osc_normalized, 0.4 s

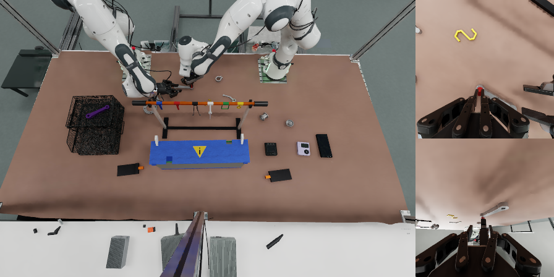R 190 -174 75, -42 74 -53, -87 -49 0, 46. L 137 -95 36, 5 0 -100, 49 -87 3, 11. Camera 868 27 1050, -31 0 -95, -1 100 0

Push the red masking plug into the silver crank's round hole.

[-0.001, 0.004, -0.001, 0.000, 0.000, 0.000, -0.05, 0.000, 0.000, 0.000, 0.000, 0.000, 0.000, 1.00]
